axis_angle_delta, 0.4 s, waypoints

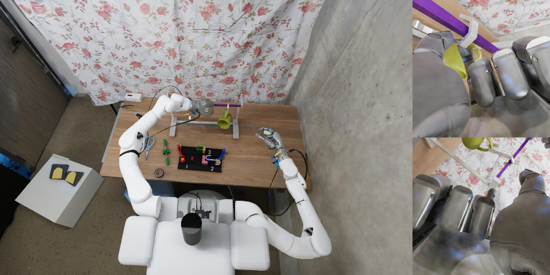R 487 -317 348, 42 86 -28, -81 49 30, 43, tips -66 -135 238, -61 -187 238, -29 -143 139, -8 -144 135, 11 -149 126. L 686 -10 307, 82 -5 -57, -2 -100 5, 7, tips -58 158 216, -59 175 218, -33 154 124, -12 156 120, 8 162 113. Camera -193 -43 1420, 51 2 -86, 5 -100 0

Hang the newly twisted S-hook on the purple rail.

right position: 0.0 0.0 0.0; gripper: 4.5; thumb: 0.0 0.0 0.0; index: 0.0 0.1 0.0; ring: 0.0 0.0 0.0
left position: 0.0 0.1 -0.5; rotation: 0.24 0.92 0.32 0.4; gripper: 0.0; thumb: 0.0 0.0 0.0; index: 0.0 0.0 0.0
